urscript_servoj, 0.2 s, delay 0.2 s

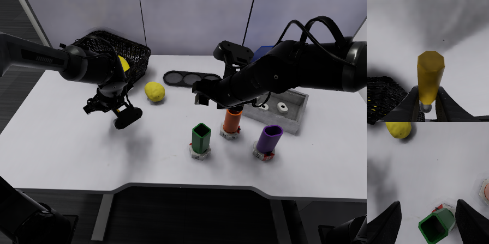R joints 49 87 -55 -2 29 42, 271 -26 170, 45 40 -80, 16 -91 -37, 55. L joints -27 98 -50 50 39 76, 354 263 65, 48 32 -82, -66 74 -10, 16. Camera -93 16 536, 63 4 -77, 5 -100 -1
servoj([0.8621, 1.5133, -0.9684, -0.0311, 0.5034, 0.7415]) # right
rq_move(113) # right
servoj([-0.4636, 1.7148, -0.8759, 0.8752, 0.6771, 1.3237]) # left
rq_move(215) # left

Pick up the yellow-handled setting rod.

servoj([0.8310, 1.4710, -0.8514, -0.0646, 0.2980, 0.4885]) # right
rq_move(111) # right
servoj([-0.5009, 1.4819, -0.7291, 0.8858, 0.5085, 1.2818]) # left
rq_move(255) # left
